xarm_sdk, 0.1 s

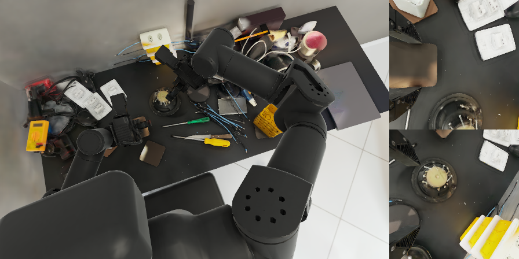R 493 -196 110, 30 23 -93, 61 -79 0, 108. L 398 19 40, 32 1 -95, 0 -100 -1, 87. Camera 105 -143 887, 24 -8 -97, -31 -95 0
right.set_servo_cartesian([493.4, -195.7, 109.8, 179.9, -22.2, 37.8])
right.set_gripper_position(850)
left.set_servo_cartesian([398.1, 19.4, 40.2, -179.6, -18.9, -0.1])
left.set_gripper_position(684)

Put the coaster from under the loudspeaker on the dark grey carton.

right.set_servo_cartesian([493.5, -195.7, 109.9, 180.0, -22.1, 37.7])
left.set_servo_cartesian([402.5, 15.0, 92.3, -180.6, -19.6, 0.4])
left.set_gripper_position(616)
